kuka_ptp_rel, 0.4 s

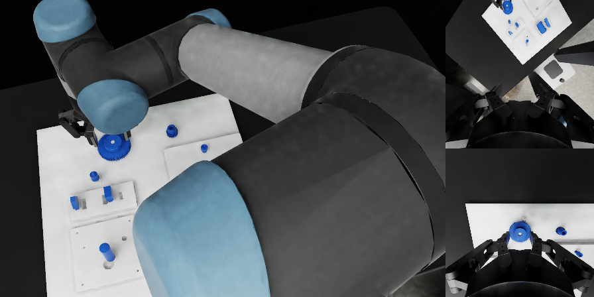R joints -164 -51 84 -123 -90 18, 633 68 50, 0 0 -100, -5 -100 0, 48. L joints -205 -117 116 -88 -89 18, 326 249 324, 1 1 -100, -69 -73 -2, 85. Camera 149 6 757, 48 -16 -86, -30 -95 1

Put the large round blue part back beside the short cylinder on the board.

R: PTP_REL {A1 0.01, A2 0.69, A3 0.45, A4 -1.16, A5 0.00, A6 0.01}
R: GRIP(47.6)
L: GRIP(85.0)
